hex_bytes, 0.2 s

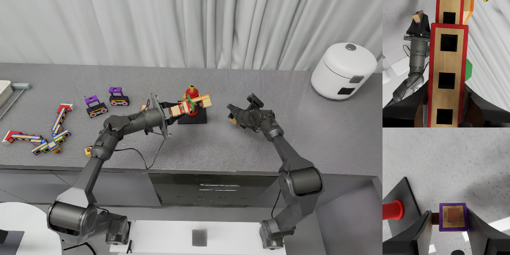R 198 789 576, -24 78 57, 76 52 -39, 42. L -38 600 470, 86 20 48, -29 -58 76, 31. Camera 870, 0 83 55, 100 0 0

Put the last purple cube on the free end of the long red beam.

7A077F74E8BF77E96FFFF8647E882783582A855FFF
